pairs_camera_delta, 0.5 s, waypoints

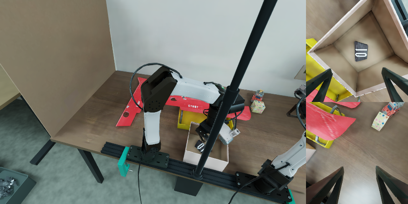R 648 50 696, -15 33 93, 96 -18 22, 56. L 269 151 717, 12 72 68, -81 47 -36, 93. Camera 725, 0 -74 -67

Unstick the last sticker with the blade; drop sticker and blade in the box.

R: rotation rx=+0.0 ry=+0.1 rz=+0.1 grip=+1 | L: position x=-101 y=-95 z=+18 rotation rx=-6.5 ry=-16.9 rz=-16.0 grip=+1
